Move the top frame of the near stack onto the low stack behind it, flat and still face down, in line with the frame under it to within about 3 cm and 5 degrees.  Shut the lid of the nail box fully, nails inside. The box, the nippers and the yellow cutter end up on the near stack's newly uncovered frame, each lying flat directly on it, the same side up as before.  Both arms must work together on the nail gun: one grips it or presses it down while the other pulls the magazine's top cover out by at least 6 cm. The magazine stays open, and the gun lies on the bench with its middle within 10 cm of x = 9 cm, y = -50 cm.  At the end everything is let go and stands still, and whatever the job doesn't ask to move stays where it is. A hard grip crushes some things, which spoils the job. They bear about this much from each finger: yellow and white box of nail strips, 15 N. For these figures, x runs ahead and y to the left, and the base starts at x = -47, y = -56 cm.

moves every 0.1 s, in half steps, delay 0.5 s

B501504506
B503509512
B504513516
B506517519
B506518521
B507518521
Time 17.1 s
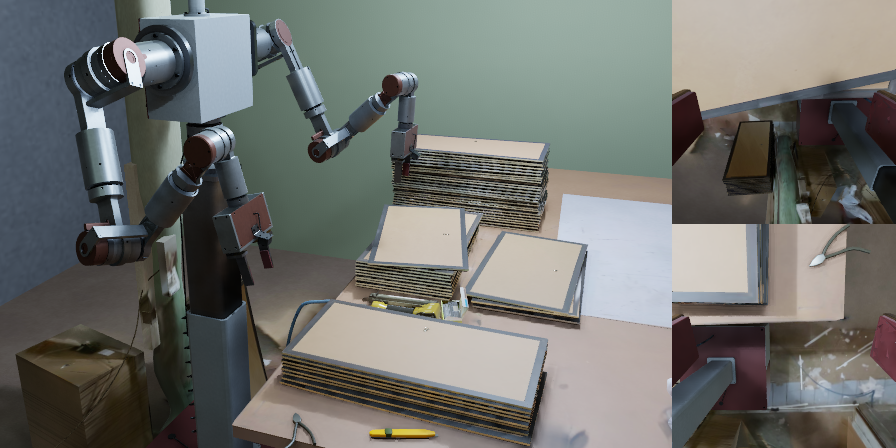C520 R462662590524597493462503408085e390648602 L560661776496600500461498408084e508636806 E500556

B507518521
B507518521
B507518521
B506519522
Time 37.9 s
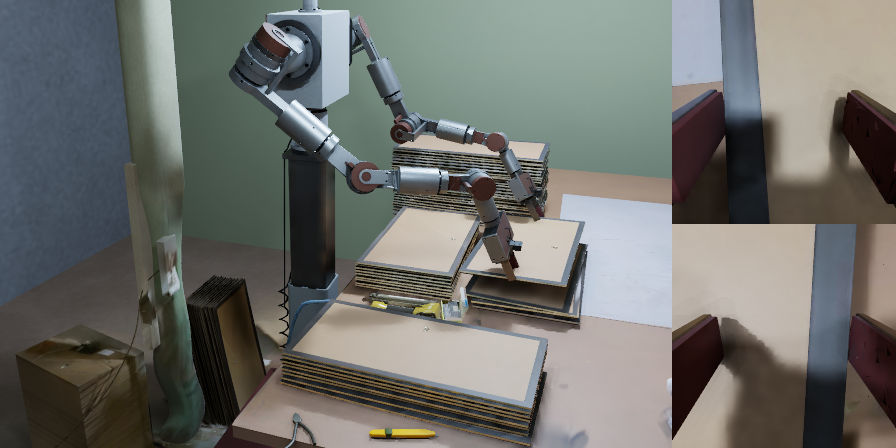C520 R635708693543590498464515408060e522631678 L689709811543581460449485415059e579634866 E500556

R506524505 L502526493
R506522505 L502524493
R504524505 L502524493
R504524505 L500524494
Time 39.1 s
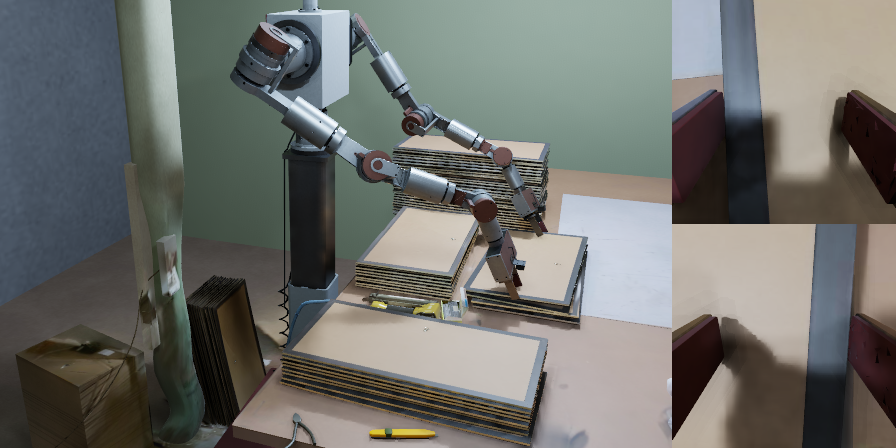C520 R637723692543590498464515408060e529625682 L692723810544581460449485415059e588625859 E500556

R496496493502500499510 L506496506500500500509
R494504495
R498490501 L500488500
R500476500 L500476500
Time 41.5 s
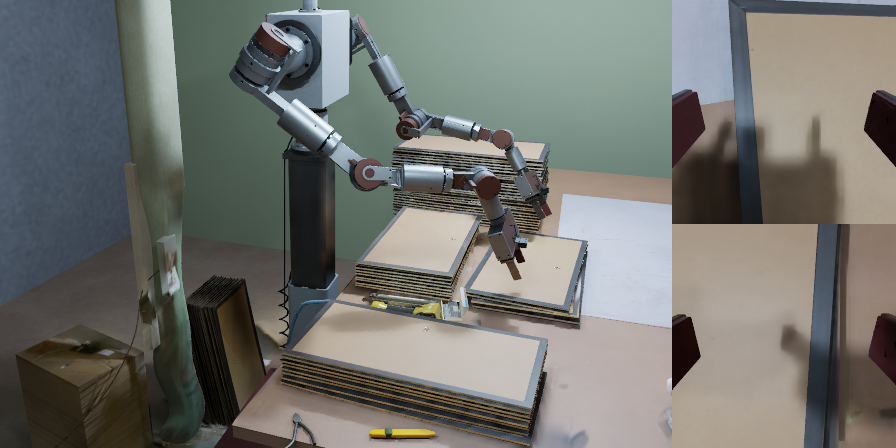C520 R638705692544590500465517408083e524630676 L693706809543580458448484416083e583630864 E500556

R443512440516520512500e462528460
R412514406524528516500e438540442
R385508375529534518500e416546428
R360498349529538518500e398546417
R335480330526540517500e379542410
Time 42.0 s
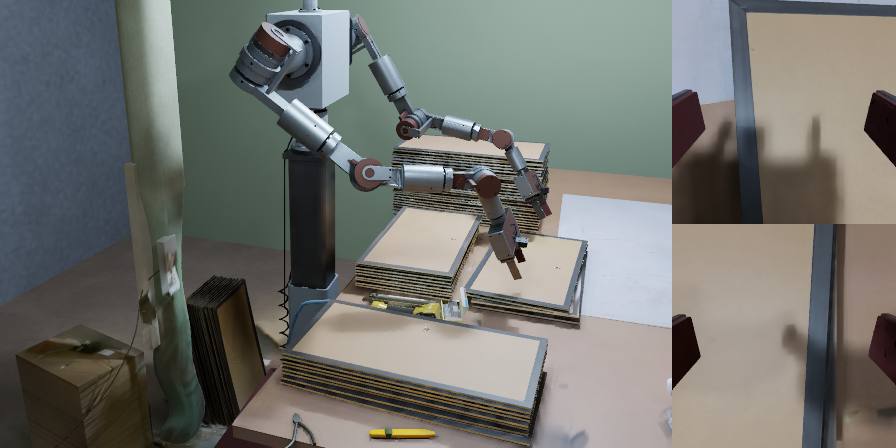C520 R637705690543590501463519409083e523631674 L693706809543580458448484416083e583630864 E500556

R314462317522538516500e367532406
R299442316515534514500e361516405
R290422327507530515500e358502409
R290408348498526513500e362488414
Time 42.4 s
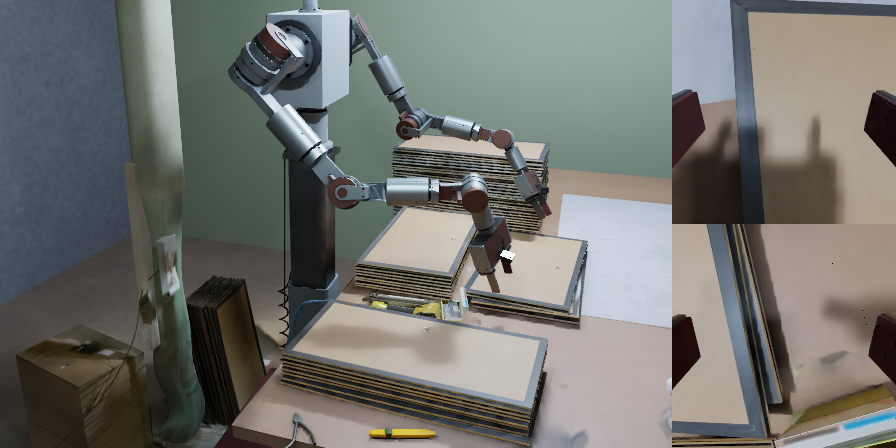C520 R617706670534594509442529424083e509638662 L693706809543580458448484416083e583630864 E500556

R305402373493520513500e371476423
R324406401492514513500e388468433
R355416429489508512500e410466447
R394436456490504509500e433472463
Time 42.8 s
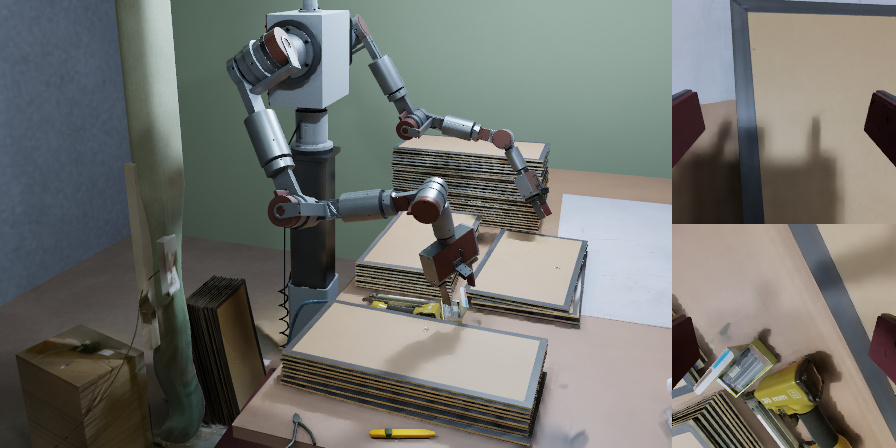C520 R578695633527595515421531447083e482643644 L693706809543580458448484416083e583630864 E500556

R438462478494502506500e462482479
R477486493e485492492
R496498501
hold
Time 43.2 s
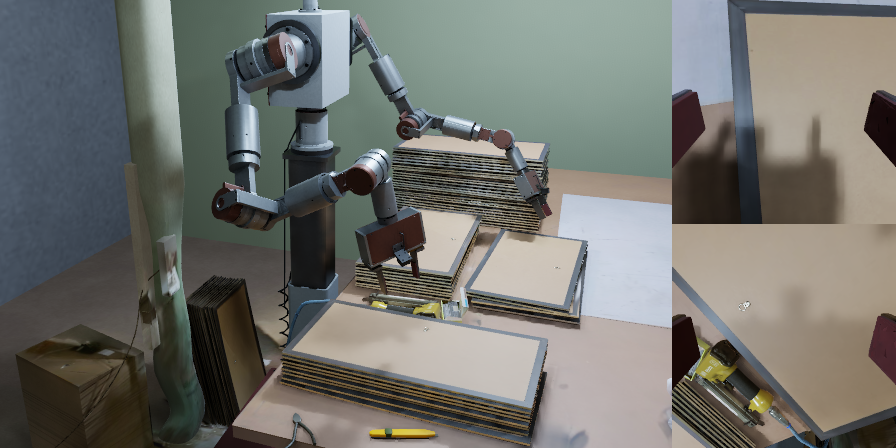C520 R539674607520598507412521458083e458639629 L693706808543580458448484416083e583630864 E500556

hold
hold
hold
hold
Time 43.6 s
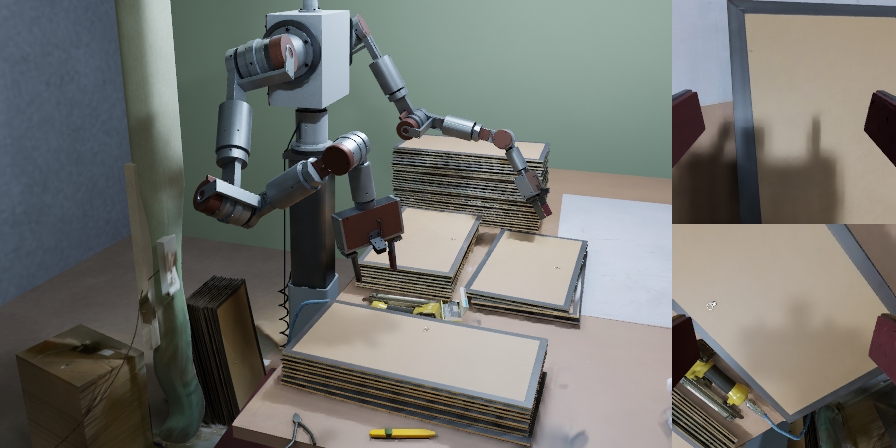C520 R527667602517598503410517459083e450635624 L693706808543580458448484416083e583630864 E500556

R499508496e492500502
R493532479500506500500e480502504
R482562456500512500500e463502510
R465590436498514501500e448502515
R442612422495518504500e438498516
R417626411492520507500e432494517
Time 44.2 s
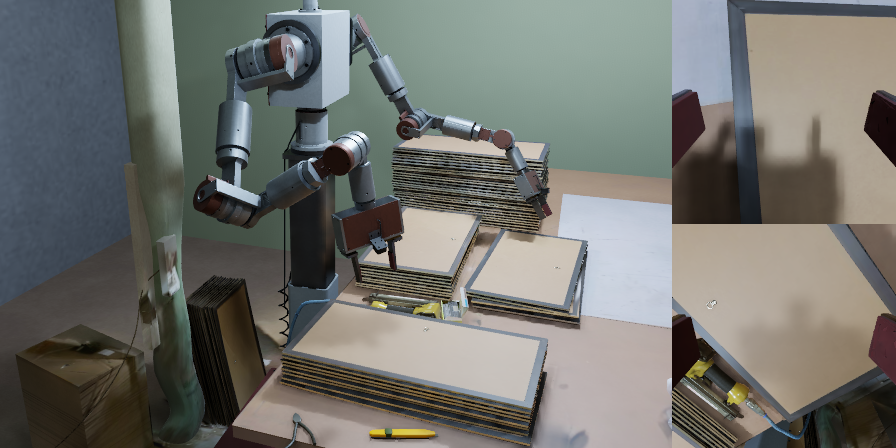C520 R527668603517599503410517459083e449635624 L693706808543580458448484416083e583630864 E500556

R393630406488520510500e430492518
R373626410487518512500e432488517
R363612420487514512500e436486516
R370590434487512512500e444486514
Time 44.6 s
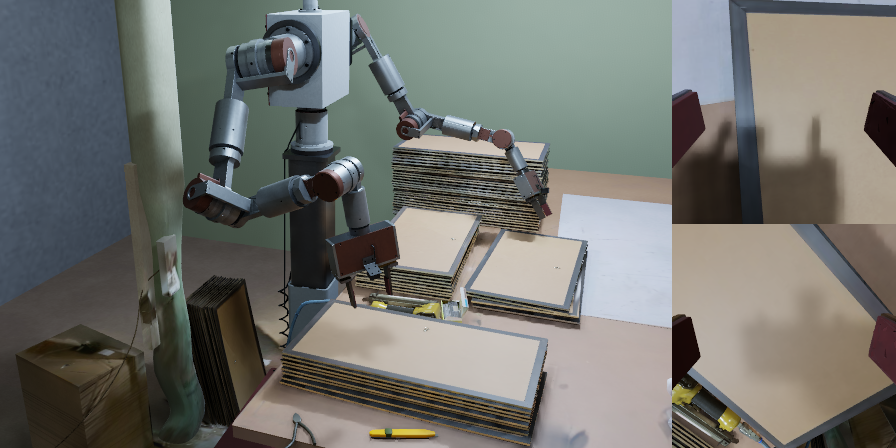C520 R523683592517599500407516466083e442635626 L693706809543580458448484416083e583630864 E500556

R393566452488508510500e457488509
R434538471494504506500e475492506
R474514490e492496501
R495502497
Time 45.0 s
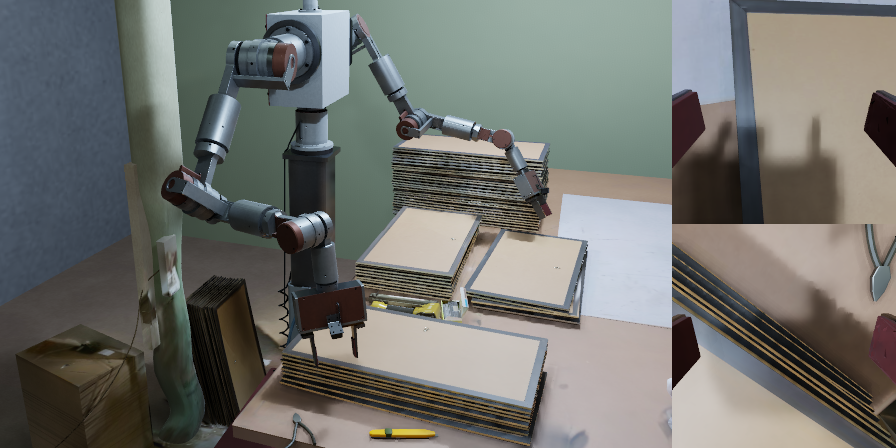C520 R500709573510599490403507478083e428634630 L693706809543580458448484416083e583630864 E500556

hold
hold
hold
R504512499500500500460
